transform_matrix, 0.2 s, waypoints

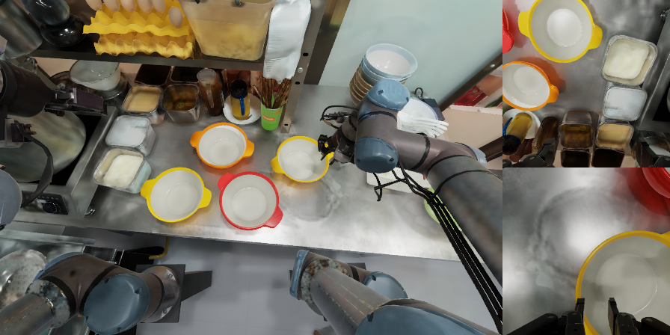R 410 -270 147, 5 7 -100, 50 86 9, 28. L 380 362 426, 48 -1 -88, 0 100 -1, 87. Camera 74 3 769, 44 -1 -90, -1 -100 0
right matrix: -0.866 0.499 0.046 0.410 0.501 0.863 0.074 -0.270 -0.003 0.087 -0.996 0.147; gripper: 0.028
left matrix: -0.876 -0.002 0.483 0.380 -0.007 1.000 -0.008 0.362 -0.483 -0.010 -0.876 0.426; gripper: 0.087

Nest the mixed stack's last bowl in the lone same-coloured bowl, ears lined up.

right matrix: -0.866 0.499 0.046 0.402 0.501 0.862 0.074 -0.291 -0.003 0.088 -0.996 0.098
